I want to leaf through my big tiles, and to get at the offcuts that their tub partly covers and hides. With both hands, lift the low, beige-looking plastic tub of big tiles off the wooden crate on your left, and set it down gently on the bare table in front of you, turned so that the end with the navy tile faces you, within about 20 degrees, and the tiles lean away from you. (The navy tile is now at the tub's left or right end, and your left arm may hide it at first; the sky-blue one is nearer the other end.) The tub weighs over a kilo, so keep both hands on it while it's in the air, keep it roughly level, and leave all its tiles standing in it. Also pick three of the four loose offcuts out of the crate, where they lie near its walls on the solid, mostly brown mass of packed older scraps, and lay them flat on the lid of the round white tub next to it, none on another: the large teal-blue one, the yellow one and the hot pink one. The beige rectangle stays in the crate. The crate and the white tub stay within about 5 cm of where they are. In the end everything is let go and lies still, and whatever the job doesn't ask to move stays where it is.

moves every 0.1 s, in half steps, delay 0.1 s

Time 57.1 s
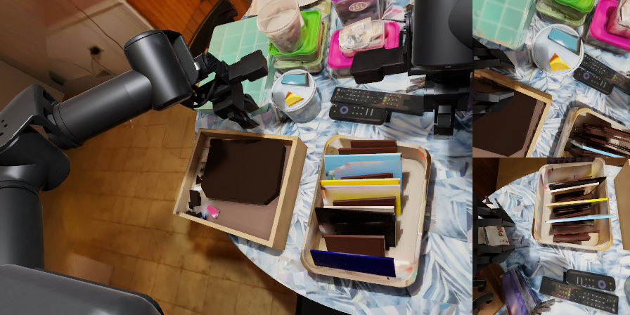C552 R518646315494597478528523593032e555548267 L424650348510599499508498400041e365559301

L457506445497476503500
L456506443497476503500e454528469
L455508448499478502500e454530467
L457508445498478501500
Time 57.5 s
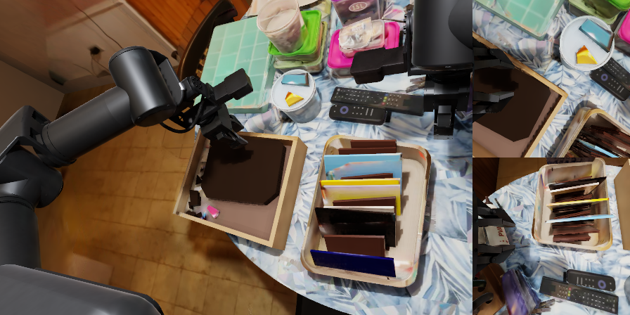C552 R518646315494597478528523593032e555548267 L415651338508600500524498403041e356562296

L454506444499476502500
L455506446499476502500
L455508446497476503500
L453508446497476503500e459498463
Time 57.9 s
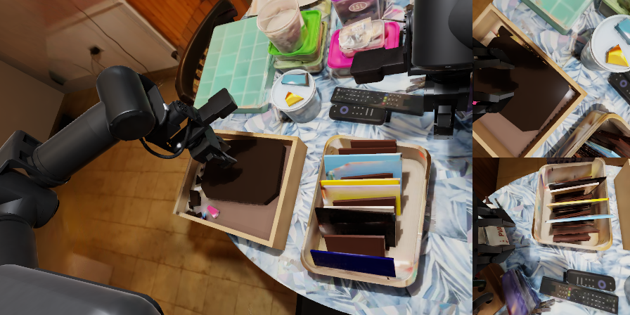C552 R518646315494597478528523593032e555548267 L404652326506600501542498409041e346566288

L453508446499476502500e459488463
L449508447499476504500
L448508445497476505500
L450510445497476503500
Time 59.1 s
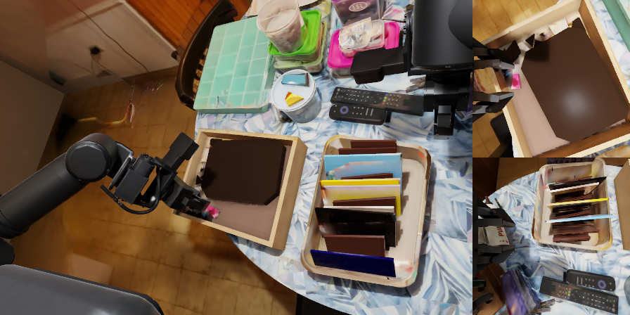C552 R518646315494597478528523593032e555548267 L382656303501600501575500434041e328562266

L492514486498496501500
L494514487
L493514487498498501500
L494512487
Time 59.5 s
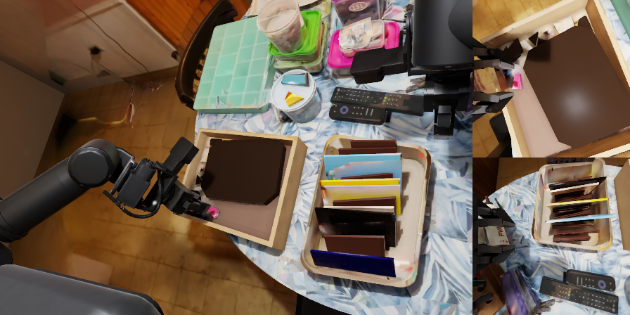C552 R518646315494597478528523593032e555548267 L380658302500600501576500436041e328562265

L497508490
L500504494
L501502496
L501502496
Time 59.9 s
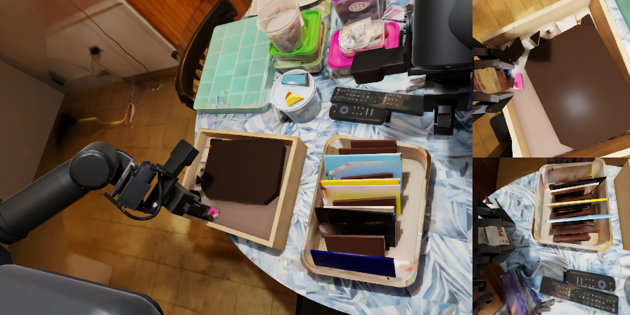C552 R518646315494597478528523593032e555548267 L380659301500600500577500436041e327562264

L501502496
L501502496
L501502496
hold
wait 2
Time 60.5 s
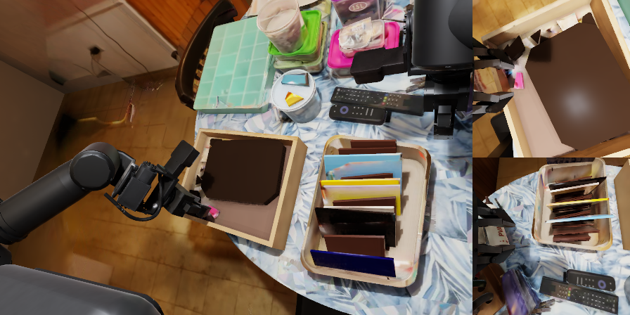C552 R518646315494597478528523593032e555548267 L380659300500600500577500436041e327562264

hold
L502516499500498500506
L504534499501496502506
L501540498501498502505
L498534499
L498526499
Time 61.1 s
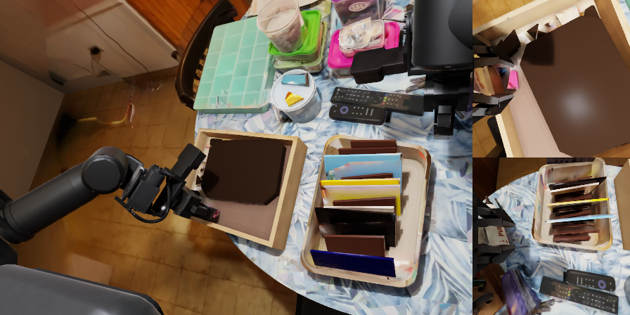C552 R518646315494597478528523593032e555548267 L381664300500600501577501437047e328564266

L499518498
L500514500
L500514500
L498516501
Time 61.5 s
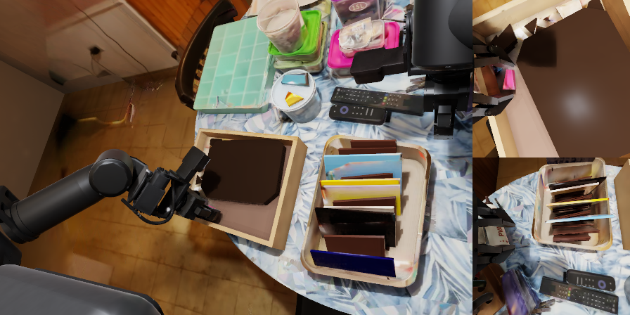C552 R518646315494597478528523593032e555548267 L381669300500600501577501437047e329566266

L498516501
L500516500
L500512500
L500506500
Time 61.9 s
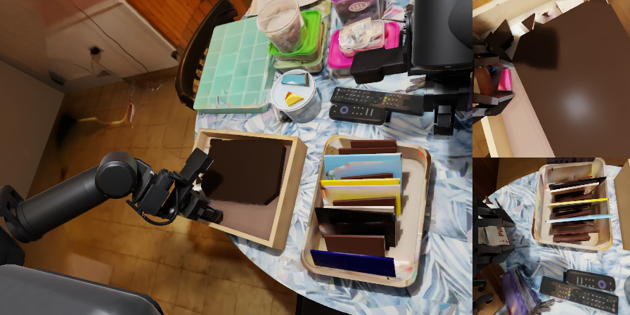C552 R518646315494597478528523593032e555548267 L381672300500600501577501437047e330567267

L498500501
hold
hold
L498500501500500500472
L498500501500500500472
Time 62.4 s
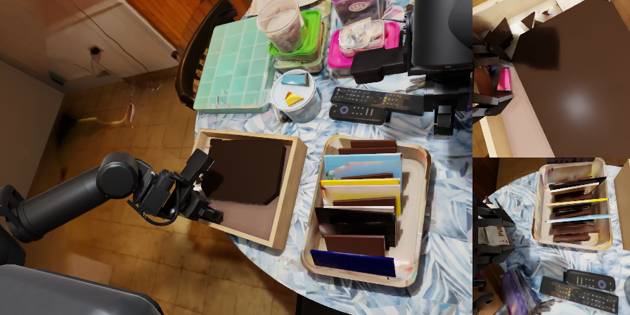C552 R518646315494597478528523593032e555548267 L380672300500600501577500437047e330567267

L500500500500500500481
L500500500500500500483
L498500501500500500483
L501500502500500500483
L500480500
L498460501
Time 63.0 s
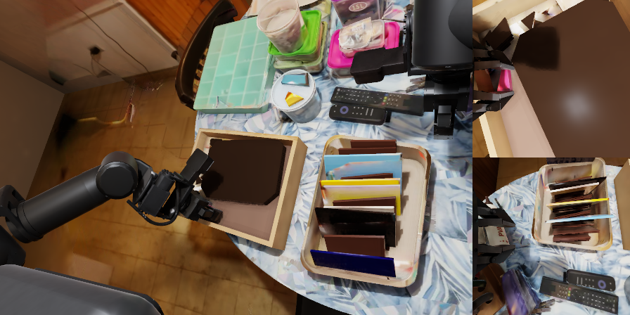C552 R518646315494597478528523593032e555548267 L380672300500600500577500437037e330567267

L498438509
L501426510
L501432510
L499444511
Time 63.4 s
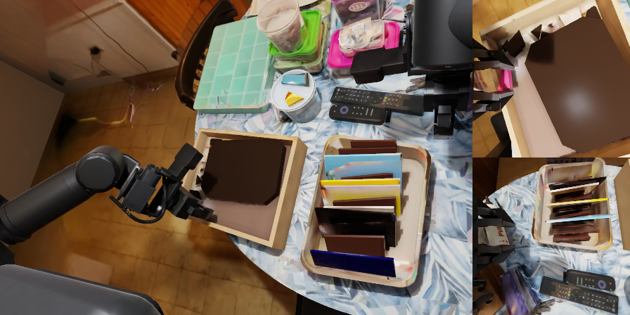C552 R518646315494597478528523593032e555548267 L381662299500600499578499437037e328563265

L498468509
L498488509
L499498504
L499498504
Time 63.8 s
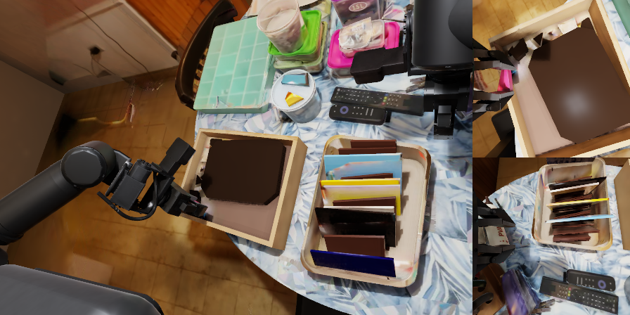C552 R518646315494597478528523593032e555548267 L380655300500600500577500437037e327561264

L499498502
L499498502
L499498504
L499498504
L499498504
L499498504
L499498504
L499498504
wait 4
L518496520500506500490
L534490541500512500490
L545488554500516500490
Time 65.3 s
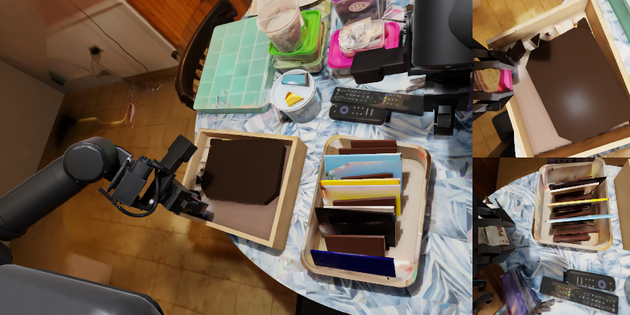C552 R518646315494597478528523593032e555548267 L382654302500600500575500434037e329562267

L546488558500516500490
L550488557501516498490
L531492539501510498490
L531494537500512500490
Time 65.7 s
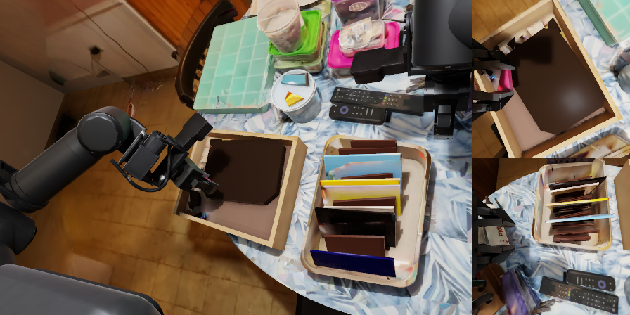C552 R518646315494597478528523593032e555548267 L391652313500600500568500426037e337565278

L539496547500516500490
L552492557501516498490
L531494537500510500490
L533494537500510500490e536480536
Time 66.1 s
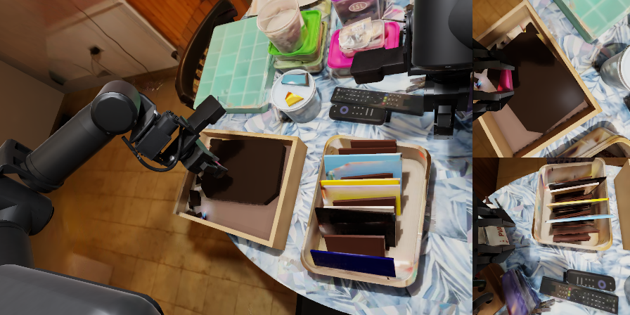C552 R518646315494597478528523593032e555548267 L399651322500600500560500420037e345566287

L539496547500514500490e547474544
L546496556502518501490
L530498534501512502490
L529500532498510501490
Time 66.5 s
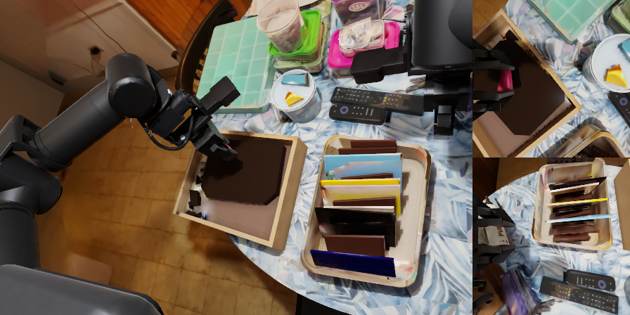C552 R518646315494597478528523593032e555548267 L406650331500600501552500415037e353563294

L535502547498514501490e550472532
L547500554500518500490e562466538
L524500537502512501490
L526502535501510502490
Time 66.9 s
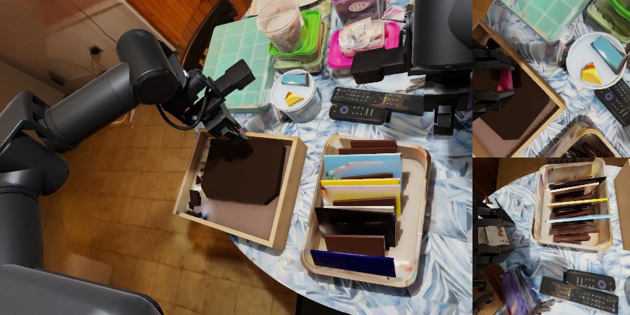C552 R518646315494597478528523593032e555548267 L415650340501600500543500410037e364559301

L535504547499514502490
L548502556501518502490
L526504535501510502490
L526504535500510500490
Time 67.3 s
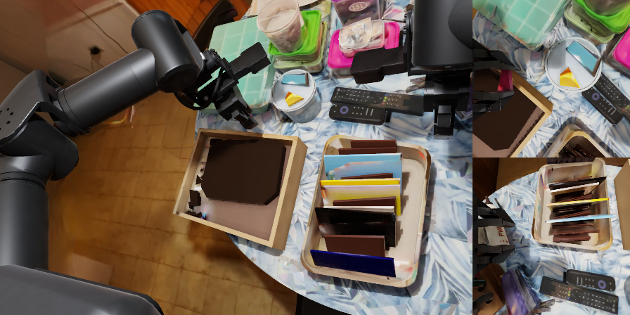C552 R518646315494597478528523593032e555548267 L422650349500600500534500406037e373557304

L535504547500514500490
L543502555501518502490
L526504535501512502490
L521506532501508502490
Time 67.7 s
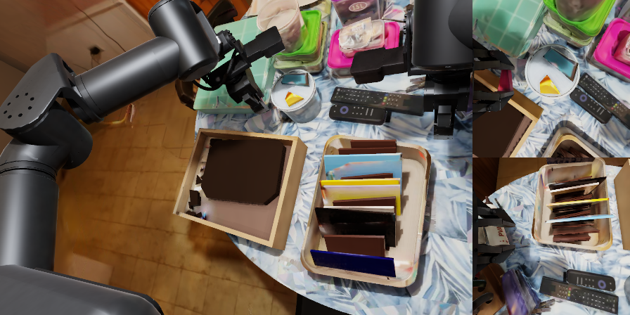C552 R518646315494597478528523593032e555548267 L430650358500600500524500403037e385556307

L524508535500510500490
L527510532500510500490
L517510525499508502490
L513508519501506502490
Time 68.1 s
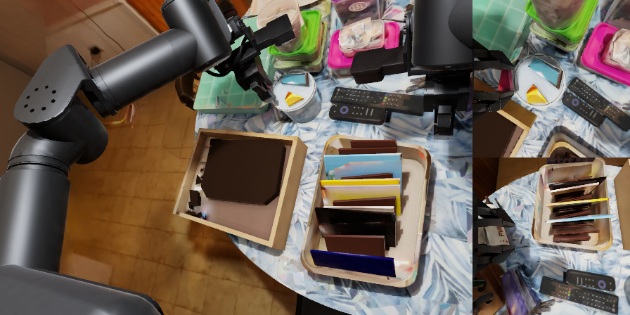C552 R518646315494597478528523593032e555548267 L436651365501600500517500402037e393557308

L507506511
L501514502
L500518500498502501490
L500520500
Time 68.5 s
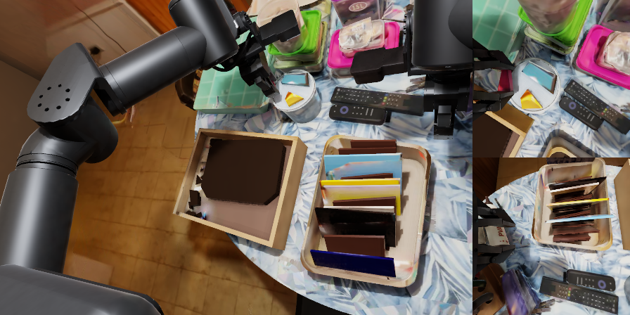C552 R518646315494597478528523593032e555548267 L438652368500600501516501401037e398559307

L500518500
L500520500
L500520500498502501490
L498514499
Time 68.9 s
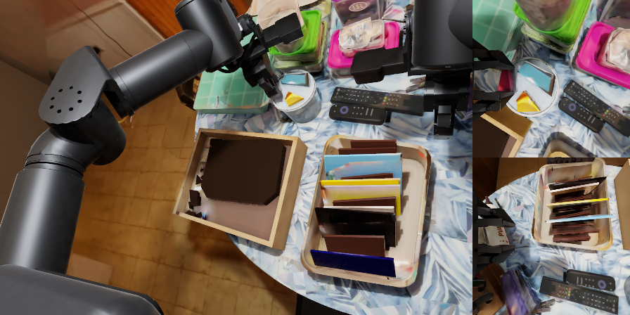C552 R518646315494597478528523593032e555548267 L438655369501600501515501401037e400561307

L497508497e496512499
L497504497
L500504494
L499502496
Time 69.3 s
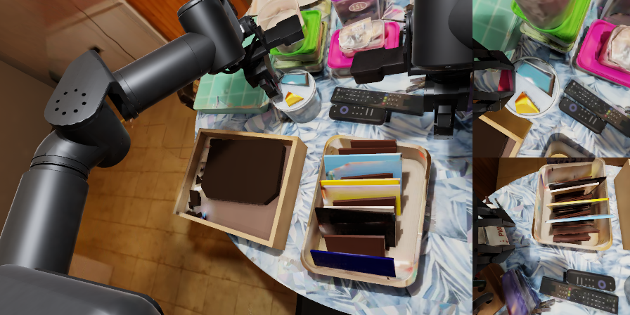C552 R518646315494597478528523593032e555548267 L438656369500600501514500401037e400563307

L497502497
L497502497
hold
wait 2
L499502498500500500514
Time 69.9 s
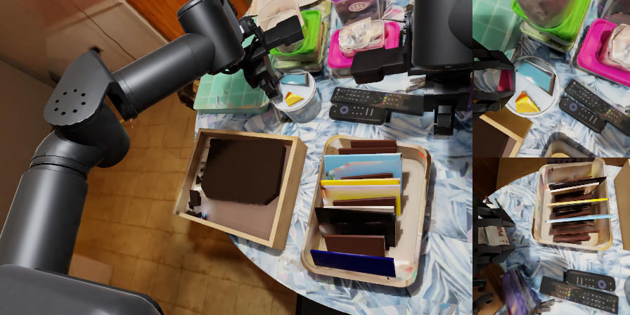C552 R518646315494597478528523593032e555548267 L438656368500600500514500401037e399563307

L500500500500500500513
L500498500500500500510
hold
L500480500
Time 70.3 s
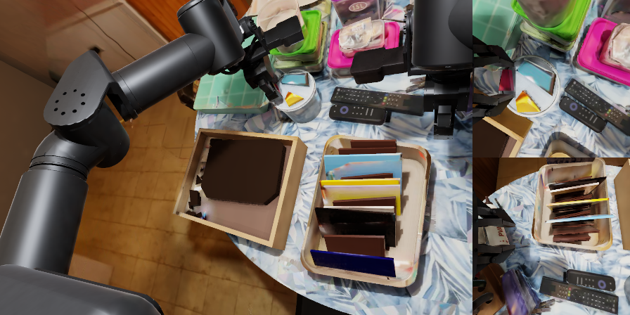C552 R518646315494597478528523593032e555548267 L438656368500600500514500401048e399563307

L501460502
L491436496
L480422487
L461426477
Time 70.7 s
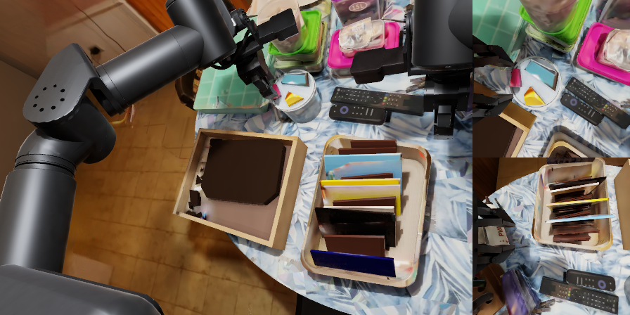C552 R518646315494597478528523593032e555548267 L436648366500600499515499401049e394557307

L452440465e413462492
L454456467e425478489
L470466473
L486480487
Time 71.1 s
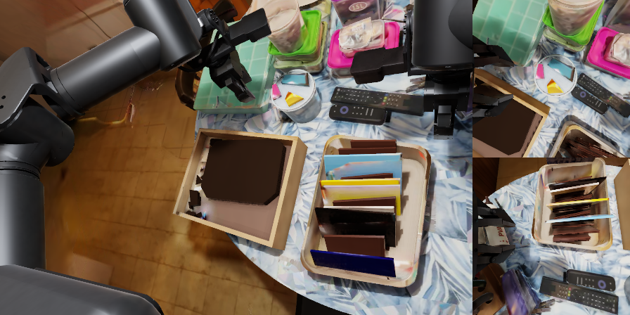C552 R518646315494597478528523593032e555548267 L427637360500600500515500401049e380550306

L496492499
hold
hold
hold
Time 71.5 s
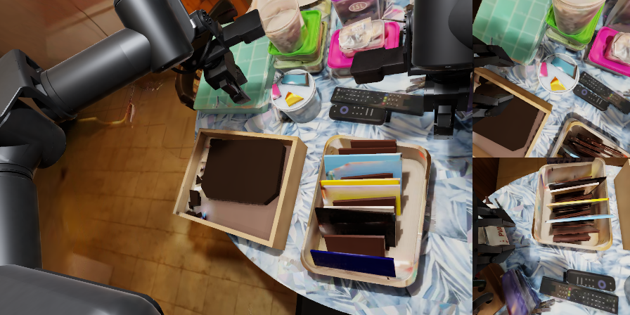C552 R518646315494597478528523593032e555548267 L426635359500600500514500401049e377548306

hold
hold
hold
hold
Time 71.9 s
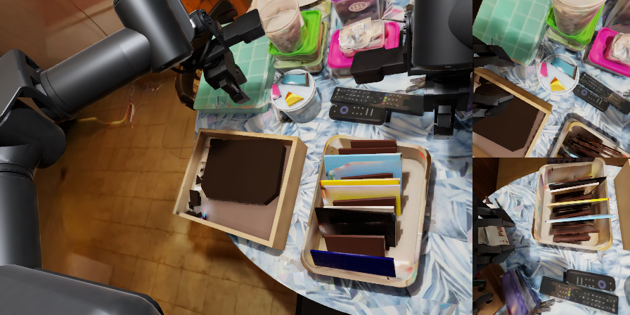C552 R518646315494597478528523593032e555548267 L426635359500600500514500401049e377548306

hold
hold
hold
hold
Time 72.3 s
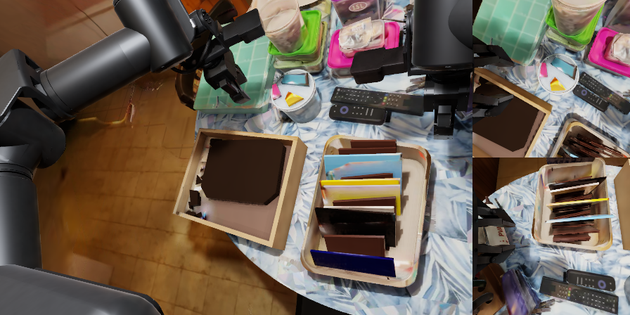C552 R518646315494597478528523593032e555548267 L426635359500600500514500401049e377548306

hold
hold
hold
hold
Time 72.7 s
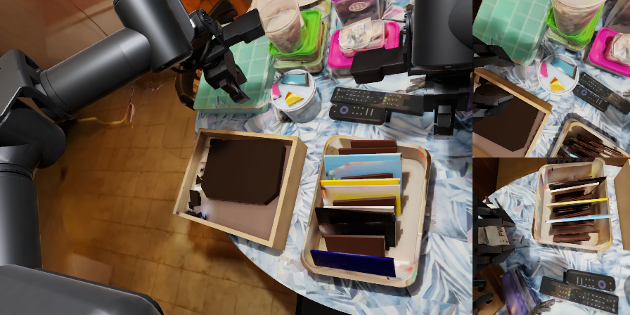C552 R518646315494597478528523593032e555548267 L426635359500600500514500401049e377548306

done
